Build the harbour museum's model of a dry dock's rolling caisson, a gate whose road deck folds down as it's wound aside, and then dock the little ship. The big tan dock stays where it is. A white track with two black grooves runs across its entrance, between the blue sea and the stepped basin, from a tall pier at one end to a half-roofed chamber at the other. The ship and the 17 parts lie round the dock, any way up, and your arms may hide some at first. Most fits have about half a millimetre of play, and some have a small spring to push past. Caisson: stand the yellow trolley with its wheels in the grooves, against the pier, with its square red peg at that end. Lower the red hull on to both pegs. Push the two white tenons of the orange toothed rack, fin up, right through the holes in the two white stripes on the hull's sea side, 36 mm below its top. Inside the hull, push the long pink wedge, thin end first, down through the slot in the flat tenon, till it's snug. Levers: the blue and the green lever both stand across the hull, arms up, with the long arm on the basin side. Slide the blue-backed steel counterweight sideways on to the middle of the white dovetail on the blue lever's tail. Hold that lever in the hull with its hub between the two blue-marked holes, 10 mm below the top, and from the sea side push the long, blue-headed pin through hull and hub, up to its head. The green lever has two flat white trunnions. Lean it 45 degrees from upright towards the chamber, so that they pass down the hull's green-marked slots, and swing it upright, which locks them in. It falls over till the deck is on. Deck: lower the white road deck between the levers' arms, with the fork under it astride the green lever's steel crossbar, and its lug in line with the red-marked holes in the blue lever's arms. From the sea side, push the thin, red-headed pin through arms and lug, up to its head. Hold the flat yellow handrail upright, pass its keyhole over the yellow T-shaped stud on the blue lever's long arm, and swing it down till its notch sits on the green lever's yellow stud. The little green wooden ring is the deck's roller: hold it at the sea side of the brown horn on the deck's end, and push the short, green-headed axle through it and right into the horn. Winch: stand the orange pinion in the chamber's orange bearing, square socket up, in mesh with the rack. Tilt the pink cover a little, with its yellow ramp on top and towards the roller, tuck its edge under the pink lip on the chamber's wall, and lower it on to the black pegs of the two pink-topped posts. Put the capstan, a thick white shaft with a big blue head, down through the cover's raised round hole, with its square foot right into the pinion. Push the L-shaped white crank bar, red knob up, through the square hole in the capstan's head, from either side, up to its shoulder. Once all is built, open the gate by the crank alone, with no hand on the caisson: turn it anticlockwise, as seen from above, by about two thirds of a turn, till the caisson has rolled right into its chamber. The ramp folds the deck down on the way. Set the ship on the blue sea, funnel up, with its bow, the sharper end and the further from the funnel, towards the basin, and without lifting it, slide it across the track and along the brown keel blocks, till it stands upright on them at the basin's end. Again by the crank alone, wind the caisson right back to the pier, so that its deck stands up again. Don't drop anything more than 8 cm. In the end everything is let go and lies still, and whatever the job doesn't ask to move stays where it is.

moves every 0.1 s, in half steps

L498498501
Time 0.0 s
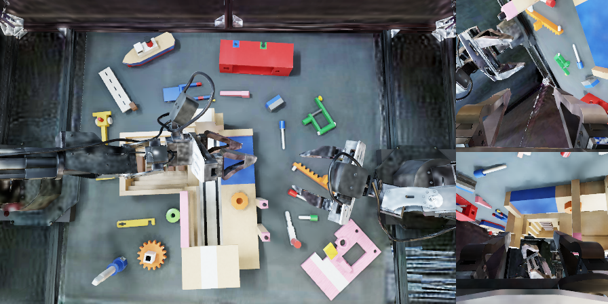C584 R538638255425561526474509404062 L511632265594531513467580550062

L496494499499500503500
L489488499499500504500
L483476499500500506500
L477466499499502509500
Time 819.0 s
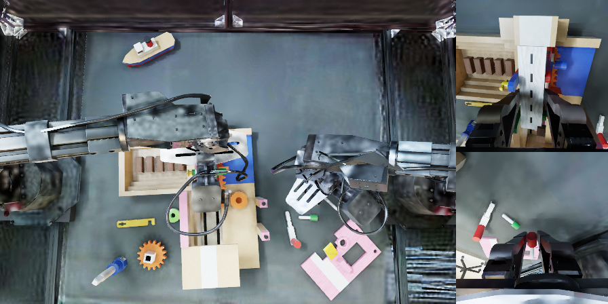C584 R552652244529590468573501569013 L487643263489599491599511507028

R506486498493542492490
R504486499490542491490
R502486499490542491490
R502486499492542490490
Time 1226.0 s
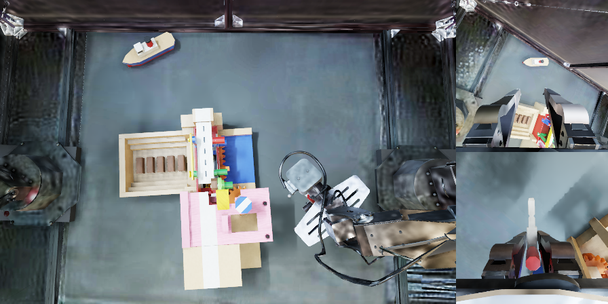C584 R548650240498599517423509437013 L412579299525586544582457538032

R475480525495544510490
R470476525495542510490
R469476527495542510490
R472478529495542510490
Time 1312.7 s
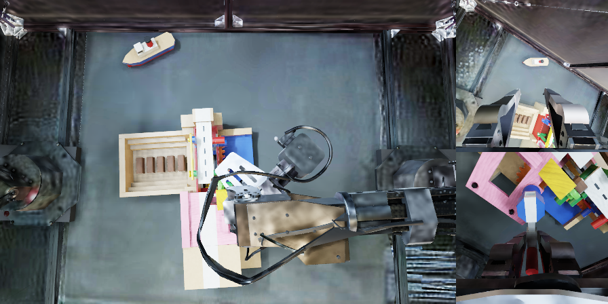C584 R516627248519597517429502571013 L412579299525586544582457538032

R496500482
R496500482
R497500484
R495500485
R495500485
R495500485
R497500484
R495500485
R495500485
R497500484
R496500482
R495500485
R497500484
R495500485
R495500485
R494498483
R494498483
R492498482
R491498480
R489498480
R491500480
R489500480
R489500480
R489502480
R489500480
R489502480
R489502480
R489502480
R489500480
R489502480
R489500480
R489502480
R489502480
R489500480
R489500480
R489502480
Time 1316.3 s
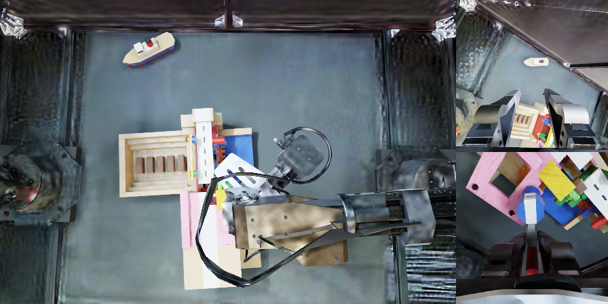C584 R516627248519597517430502571013 L412579299525586544582457538032

R489502480
R489502480
R489502480
R489502480
R493502485
R497502492
R497500491
R499502496
R503502501497498505490
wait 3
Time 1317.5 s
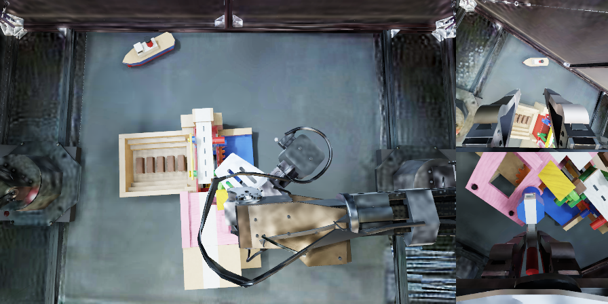C584 R516627248518597517429501571013 L412579299525586544582457538032

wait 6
R503500501499500503514
R503500501499500503506
hold
R511498507
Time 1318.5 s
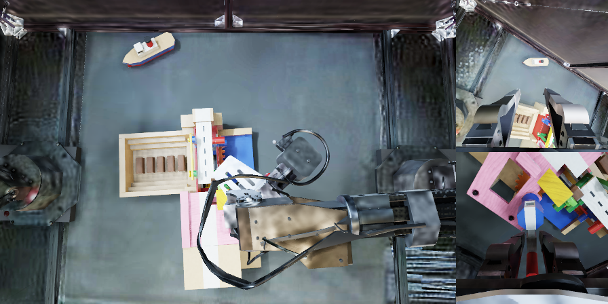C584 R514628247515598516429500570019 L412579299525586544582457538032

R511498507
R511500509
R511498509
R511498509
R511498509
R511498509
R511498509
R511500509
R511500509
R511500509
R511498509
R511498509
R509496508
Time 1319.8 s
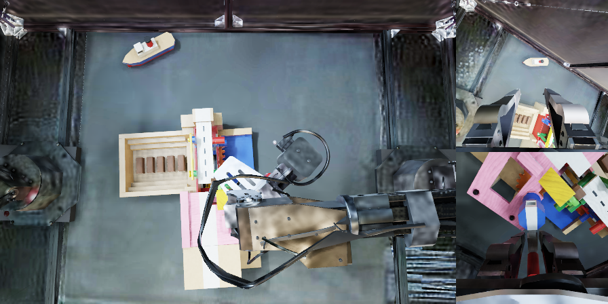C584 R515628247516597516429500570019 L412579299525586544582457538032

R507496508
R507496508
R507494508
R508496506
R504494507
R504496507
R504496507
R504496507
R504496507
R504496507
R504496507
R502498506
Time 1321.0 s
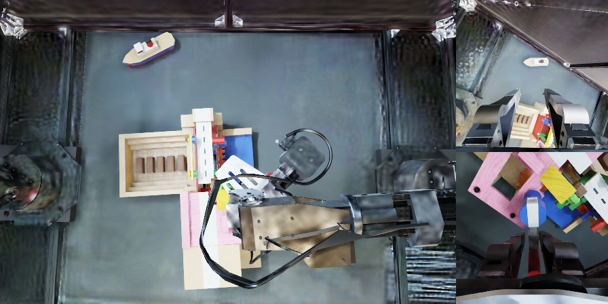C584 R516628247516597516429500570019 L412579299525586544582457538032

R501500504
hold
hold
hold
R501500502499500498490
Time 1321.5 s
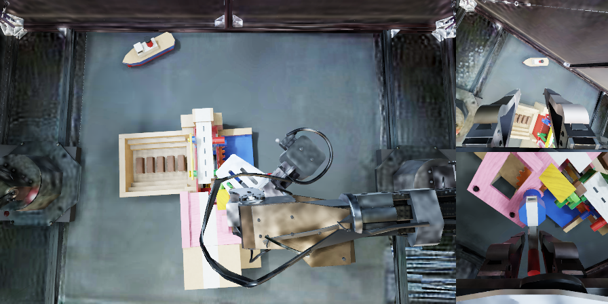C584 R516628247516597516429500571017 L412579299525586544582457538032

R501500502499500498490
R498500501500500500495
hold
hold
hold
R497500499500500500505
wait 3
R497500497
R496500495
R495500491
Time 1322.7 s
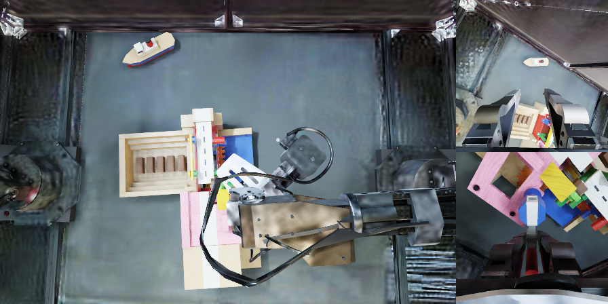C584 R516627247517597516429501571014 L412579299525586544582457538032

R492500490
R490502491
R492502488
R492504488
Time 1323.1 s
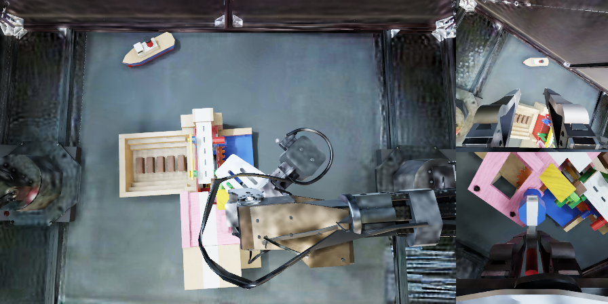C584 R516627247517597516430501571014 L412579299525586544582457538032

R492504488
R492502488
R492502488
R492504488
R492504488
R492504490
R492504490
R492504490
R492504490
R492504490
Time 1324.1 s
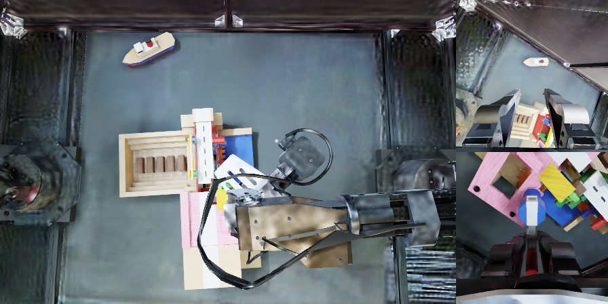C584 R516627247518597516430501571014 L412579299525586544582457538032

R494504489
R494502489
R495504491
R494504489
R494504489
R494504489
R495504491
R495504491
R495504491
R495504491
R495504491
R494504489
R494506489
R492506488
R491506486
R493506485
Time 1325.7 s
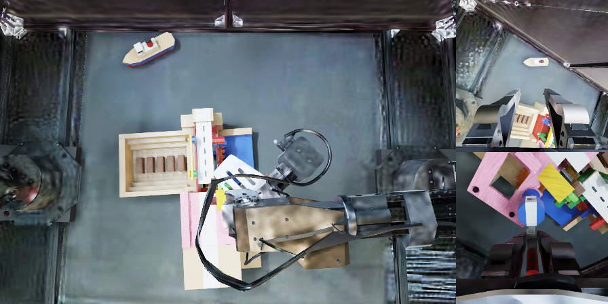C584 R515627247518597517430501571014 L412579299525586544582457538032

R492508484
R492508482
R491508480
R489508480
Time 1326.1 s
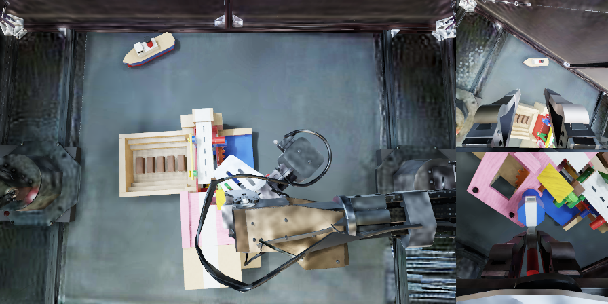C584 R515627247518597517430500572014 L412579299525586544582457538032

R490506482
R489506480
R490506482497496503500
R492506482497496503500
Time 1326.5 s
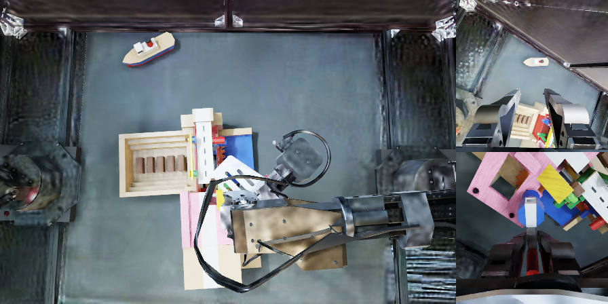C584 R515627247519597517430501572014 L412579299525586544582457538032

R492506482
R490506482
R490506482
R490506484
R490506482
R490506482
R490506482
R490506482
R492508484
R490506482
R492506482
R490506482
R492506482
R492508484
R490506482497496503490
R492506482
R492508484
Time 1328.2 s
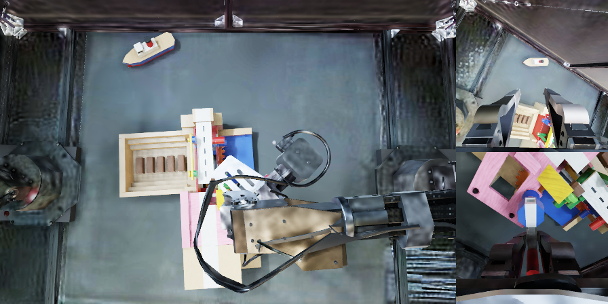C584 R515627247519597517430501572014 L412579299525586544582457538032

R490506482
R490506482
R490506482
R490506482
R490506482
R492508484
R492508484
R490506482
R490506482
R492508484
R492508484
R490506482
R490506482
R492508484
R492506482
R490504482
R490502482
R488504483
R487504485
R487508485
R487510485
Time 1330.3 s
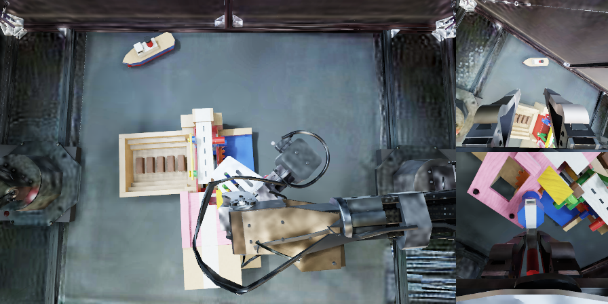C584 R515627247519597517430501571014 L412579299525586544582457538032

R489512485
R490514482
R492512482
R493514479
R492512477
R494508477
R493506479
R493504479
R491504480
R490502482
R488504483
R487506485
R487508485
R487510485
R490508484
R492508482
R492510482
R492508482
R492508482
R492508482
R492508482
R492508482
R492508482
R490508484
R490508484
R492508482
R492508482
R490508484
R492508482
R492508482
R490508484
R490506482
R490504482
R488504483
R486506484
R485508482
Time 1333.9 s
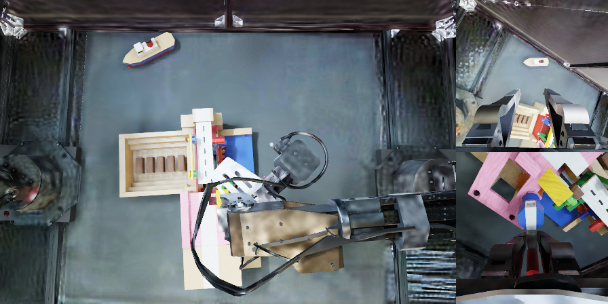C584 R514627246519597517430501571014 L412579299525586544582457538032

R485510482
R486512484
R487512481
R489512479
R490512476
R490510476
R489508474
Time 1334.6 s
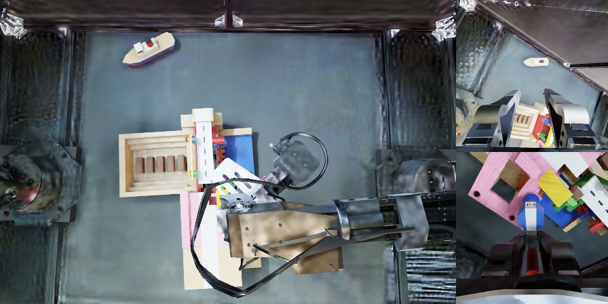C584 R514627246519597517430501572014 L412579299525586544582457538032

R489506474
R487504475
R485504475
R484502476497496503490
